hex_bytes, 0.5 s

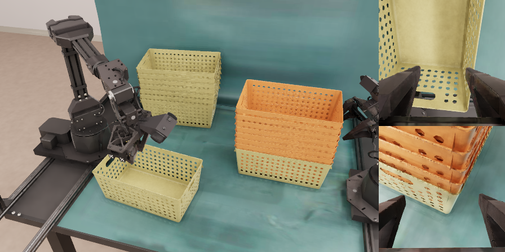R 446 675 858, -84 52 -13, -15 0 99, 68. L -162 607 689, 2 99 11, -38 11 -92, 42. Camera 807, -2 60 80, 100 4 0

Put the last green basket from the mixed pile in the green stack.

80080080080080080004080B90084280182281E674
